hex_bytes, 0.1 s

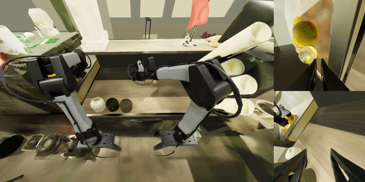R -36 403 482, -74 52 42, 67 51 55, 60. L -498 395 483, -75 65 7, 66 75 1, 14. Camera 553, 0 76 65, 100 0 0

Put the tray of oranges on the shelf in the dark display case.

8008008008008008006377E981776980480C7FBDCF
